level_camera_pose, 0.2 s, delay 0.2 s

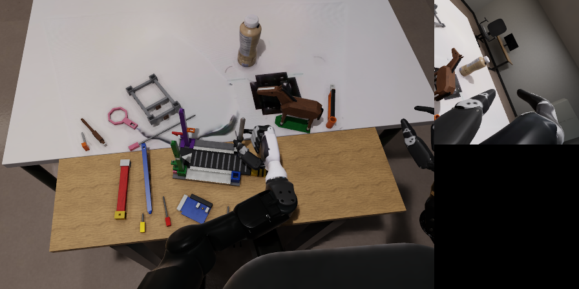R 380 555 341, -58 2 81, 36 -89 28, 27, tips -1 92 171, -1 139 179, -14 100 120, -32 100 120, -50 102 118. L 57 772 407, -83 24 51, 52 -1 85, 26, tips -1 100 164, -5 143 174, 7 102 116, 26 106 115, 44 111 111. Camera 872, 0 90 45, 100 0 0
R595639335442502581536411528027t500500500i500500500m500500500r500500500l500500500 L514693352417524551552499585026t500500500i500500500m500500500r500500500l500500500

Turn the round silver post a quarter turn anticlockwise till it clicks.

R595639335442502581536411528032 L517692350417524551552498585033t500501500i500499500
